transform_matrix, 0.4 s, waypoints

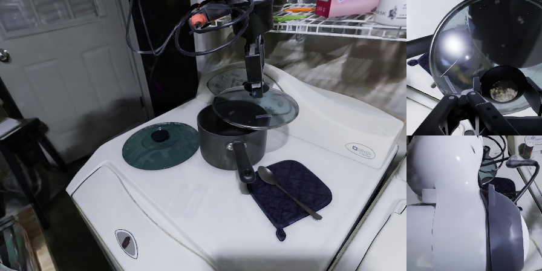R 612 -164 218, 7 -10 -99, 82 57 0, 54. Camera 214 -461 439, 51 65 -56, 74 -66 -8
matrix: -0.570 0.819 0.070 0.612 0.812 0.574 -0.102 -0.164 -0.124 -0.002 -0.992 0.218; gripper: 0.054

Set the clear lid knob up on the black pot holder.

matrix: -0.584 0.809 0.067 0.626 0.799 0.588 -0.129 -0.271 -0.143 -0.022 -0.989 0.213; gripper: 0.014
